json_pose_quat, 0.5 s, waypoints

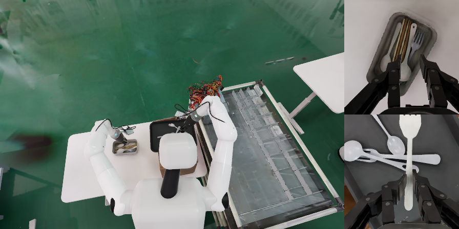R 507 -91 369, 7 38 -92, 90 -42 -11, 10. L 506 349 178, 15 -12 -98, -87 -48 -8, 28. Camera -107 -27 1581, 52 0 -85, -3 -100 -2
{"right": {"position": [0.507, -0.091, 0.369], "rotation": [0.147, -0.833, -0.517, -0.134], "gripper": 0.010}, "left": {"position": [0.506, 0.349, 0.178], "rotation": [0.011, 0.856, -0.508, 0.097], "gripper": 0.028}}

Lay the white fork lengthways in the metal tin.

{"right": {"position": [0.490, -0.011, 0.409], "rotation": [0.372, -0.855, -0.323, -0.162], "gripper": 0.000}, "left": {"position": [0.505, 0.332, 0.371], "rotation": [0.169, 0.913, -0.292, 0.231], "gripper": 0.030}}
